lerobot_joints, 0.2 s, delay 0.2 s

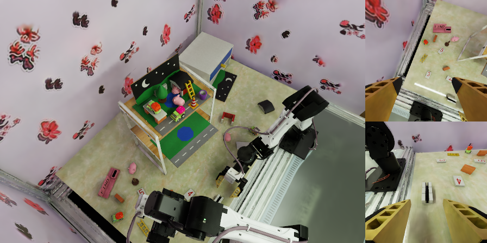R joints 68 110 40 44 -17 -9, 131 139 54, 5 90 -42, 100 -6 -1, 57. L joints 19 68 81 -73 0 0, 251 395 271, 47 17 -86, 35 -94 0, 93. Camera 119 448 1024, 31 -42 -86, -81 -59 0
{"right_j1.pos": 67.9, "right_j2.pos": 109.9, "right_j3.pos": 39.9, "right_j4.pos": 43.7, "right_j5.pos": -16.9, "right_j6.pos": -8.8, "right_grip.pos": 61, "left_j1.pos": 19.3, "left_j2.pos": 68.0, "left_j3.pos": 81.3, "left_j4.pos": -72.8, "left_j5.pos": 0.5, "left_j6.pos": 0.2, "left_grip.pos": 100}

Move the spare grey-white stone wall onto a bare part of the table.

{"right_j1.pos": 69.3, "right_j2.pos": 119.9, "right_j3.pos": 47.1, "right_j4.pos": 47.3, "right_j5.pos": -16.1, "right_j6.pos": -8.3, "right_grip.pos": 62, "left_j1.pos": 19.3, "left_j2.pos": 68.0, "left_j3.pos": 81.3, "left_j4.pos": -72.8, "left_j5.pos": 0.5, "left_j6.pos": 0.2, "left_grip.pos": 100}
